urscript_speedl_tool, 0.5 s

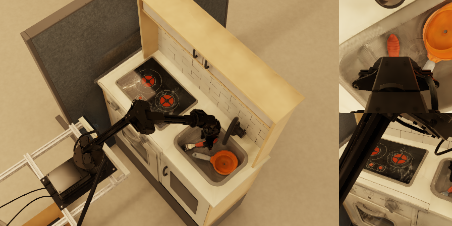R 134 1421 613, -1 100 -1, 21 0 -98, 31. Camera 1390, 0 89 46, 100 0 0

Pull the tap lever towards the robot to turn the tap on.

speedl(in_tool([-0.005, 0.001, 0.006, 0.00, 0.00, 0.00]), a=5)
rq_move(109)
